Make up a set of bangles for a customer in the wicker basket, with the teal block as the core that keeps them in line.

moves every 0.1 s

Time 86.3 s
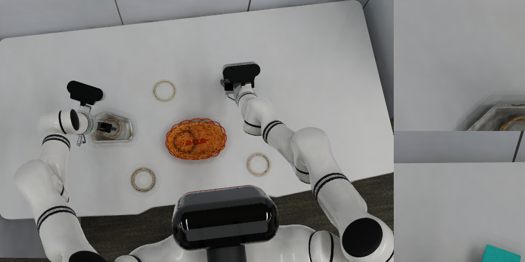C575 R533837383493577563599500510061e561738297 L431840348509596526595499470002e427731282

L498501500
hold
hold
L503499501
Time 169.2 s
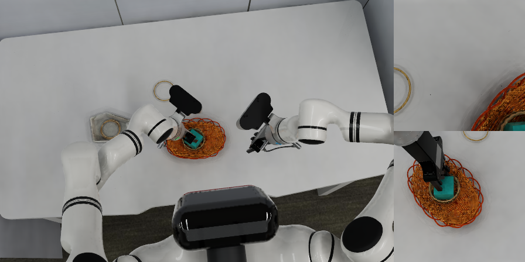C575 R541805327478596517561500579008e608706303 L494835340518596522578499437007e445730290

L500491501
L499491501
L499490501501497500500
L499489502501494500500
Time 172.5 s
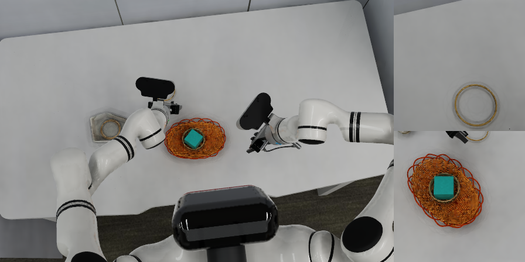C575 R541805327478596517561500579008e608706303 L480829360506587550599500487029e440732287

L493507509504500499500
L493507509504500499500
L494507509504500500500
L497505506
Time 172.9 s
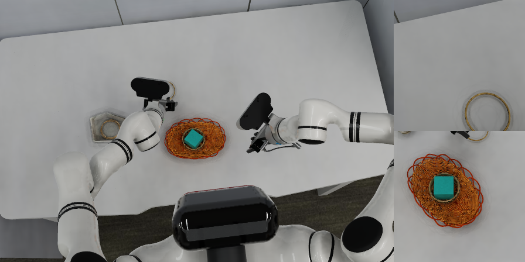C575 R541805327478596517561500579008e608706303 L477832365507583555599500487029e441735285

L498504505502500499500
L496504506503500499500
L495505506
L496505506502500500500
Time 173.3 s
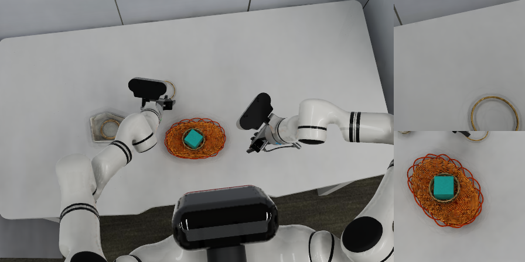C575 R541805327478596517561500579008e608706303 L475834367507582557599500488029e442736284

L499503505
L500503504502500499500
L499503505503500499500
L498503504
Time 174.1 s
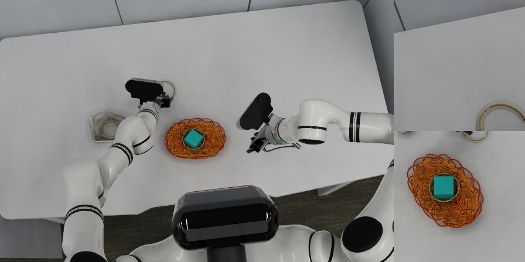C575 R541805327478596517561500579008e608706303 L473836371508578562599500488029e445738283

L499502501
L500502502501501500500
L500502502
L501502501
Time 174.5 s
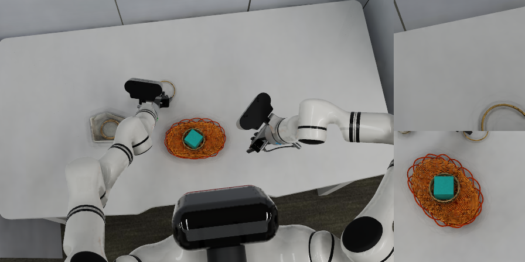C575 R541805327478596517561500579008e608706303 L472837371508578562599500487029e446738283

L500502501501500500500
L501502502
L501502501
L501501502501500500500
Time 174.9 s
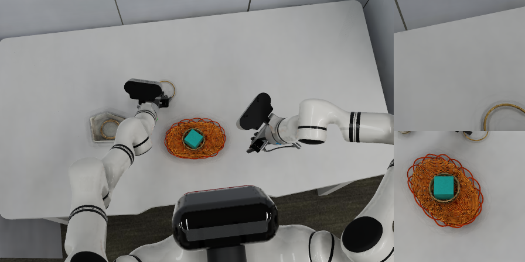C575 R541805327478596517561500579008e608706303 L472838372508577563599500488029e448739283

L501501501
L501502501
L500502500
L501502500
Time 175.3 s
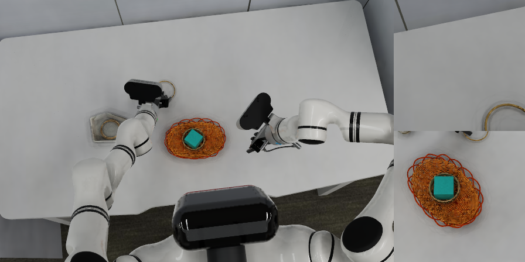C575 R541805327478596517561500579008e608706303 L472839372508577563599500488029e449739283

L502502500501500499500
L502502501
L501502500
hold
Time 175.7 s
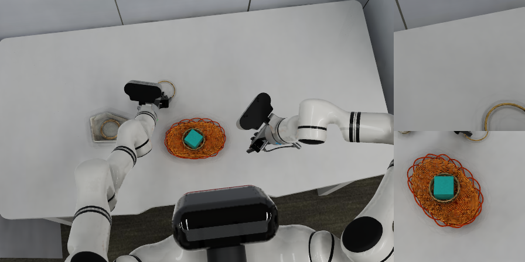C575 R541805327478596517561500579008e608706303 L472839372508576564599500488029e451740282

hold
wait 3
L501501500
L500502500
L501502500
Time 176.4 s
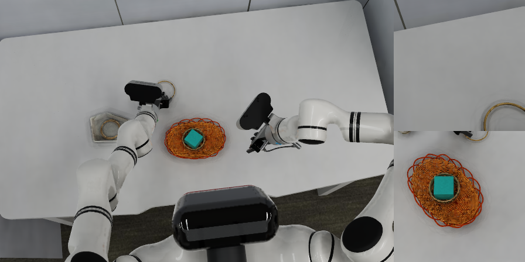C575 R541805327478596517561500579008e608706303 L472840372508576564599500488029e451740282

L500502500
L501502500
L500502500
L501502500
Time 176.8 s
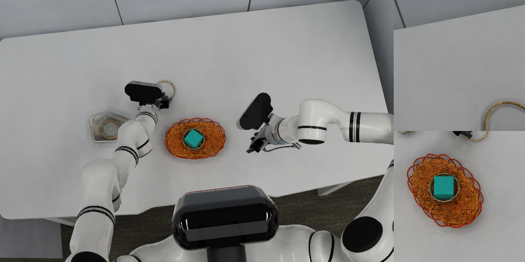C575 R541805327478596517561500579008e608706303 L472841372508576564599500488029e453740283

L501502500
hold
hold
hold
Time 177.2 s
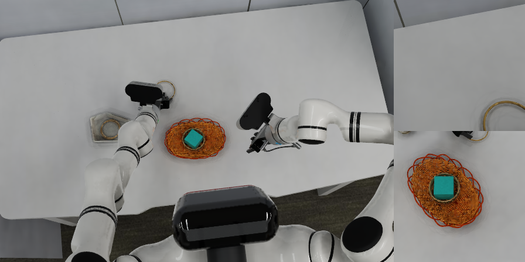C575 R541805327478596517561500579008e608706303 L472841372508576564599500488029e454740283

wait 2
L498500494498501501500
L496500488496501501500
L490500488495499501500
L487501487495498501500
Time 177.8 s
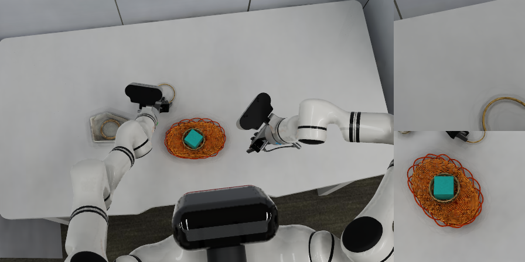C575 R541805327478596517561500579008e608706303 L472841368508579560599500486029e448739283

L492501486495499501500
L492501487495499501500
L492501487495499501500
L492501486495499501500
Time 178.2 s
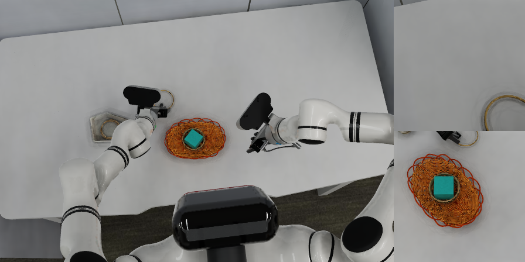C575 R541805327478596517561500579008e608706303 L471841362507584554599500487029e442738283

L492501486495499501500
L492500487495500501500
L492500487495500501500
L492501487495499501500
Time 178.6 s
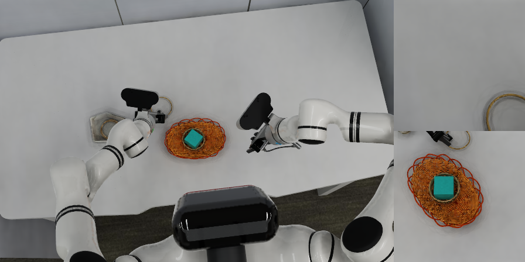C575 R541805327478596517561500579008e608706303 L469841357507587548599500487029e438736283

L493501488495499501500
L494500489495499500500
L495500490496499500500
L495500492497500501500
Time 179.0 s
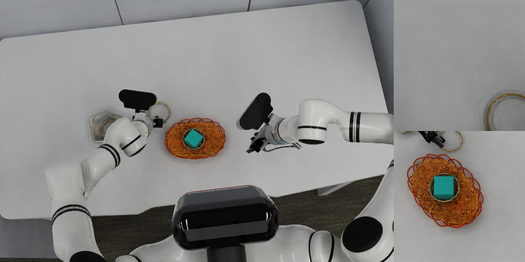C575 R541805327478596517561500579008e608706303 L467841353506590543599500487029e436735283

L496500494
L496500500
L496500504
L497500506
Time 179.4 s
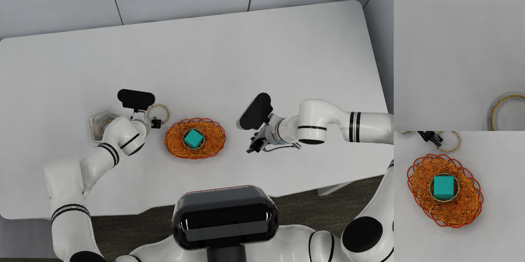C575 R541805327478596517561500579008e608706303 L466842352505591542599500487029e436734284

L500499506
L501499504
L500499504
L500500504
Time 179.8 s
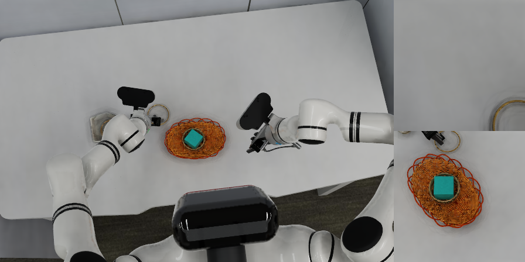C575 R541805327478596517561500579008e608706303 L465841354505591542599500487029e437734285

L500500505
L500500504
L500499504
L500499503
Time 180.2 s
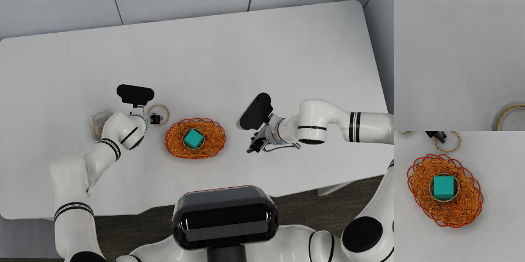C575 R541805327478596517561500579008e608706303 L465841356505591542599500487029e438734285

L500499503
L500500502
L500500502500499499488
L501500503500500499488
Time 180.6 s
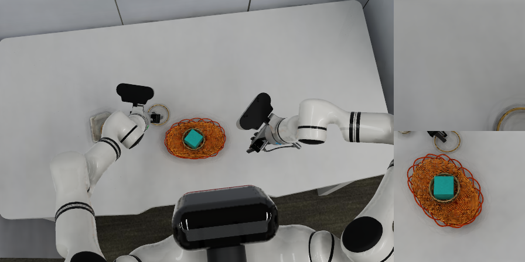C575 R541805327478596517561500579008e608706303 L465841357506591542599500487022e439734285

L500499503500500500491
L500499503
L500500503
L499500503
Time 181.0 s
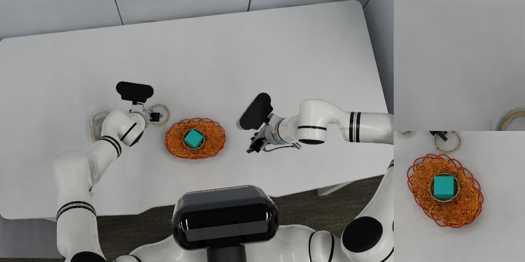C575 R541805327478596517561500579008e608706303 L465841358505591542599500487017e440734286

L500499503
L500499503
hold
hold
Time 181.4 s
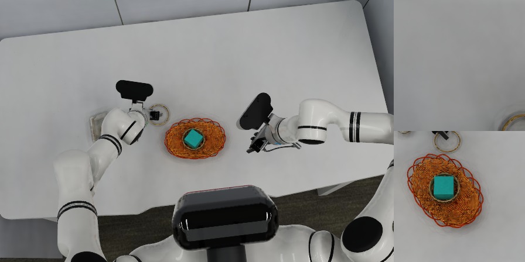C575 R541805327478596517561500579008e608706303 L465841358505591542599500487017e441733286

hold
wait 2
L500501500
hold
L500502500
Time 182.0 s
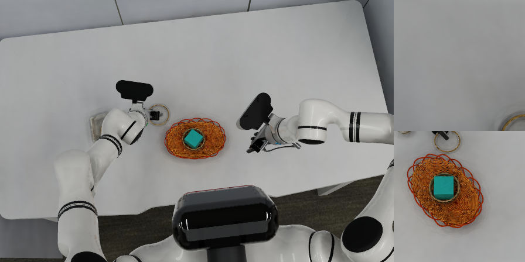C575 R541805327478596517561500579008e608706303 L465841359505591542599500487017e441734286

L500502500
L500502500
L501502500
hold
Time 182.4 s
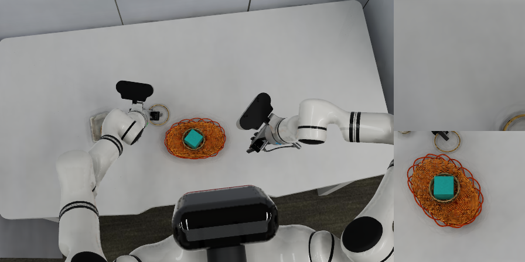C575 R541805327478596517561500579008e608706303 L465842359505591542599500487017e442734286

hold
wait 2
L500500500500500500492
L500500499500500500492
L500501500500500500494
